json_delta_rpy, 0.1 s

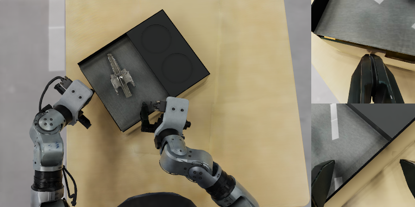R 288 -21 59, 75 9 -66, -18 -92 -34, 77. L 346 150 46, 57 -50 -66, -73 -67 -12, 0. Camera 149 5 859, 19 -2 -98, -10 -99 0

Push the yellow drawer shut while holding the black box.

{}
